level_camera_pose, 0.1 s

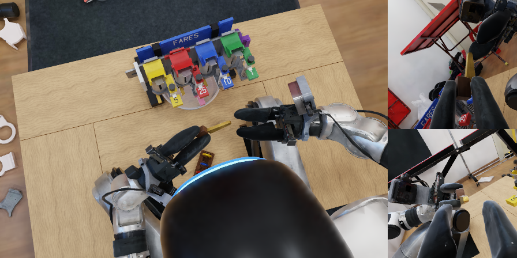R 85 504 124, -100 -2 -2, -2 47 88, 28. L 7 514 105, 76 -26 60, 58 68 -44, 16. Camera 942, 0 97 22, 100 0 0
R521626281400498498498547588028 L502629276576474560558568456016

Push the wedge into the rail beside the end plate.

R521626281400498498498547588027 L502628276576473559558568456000
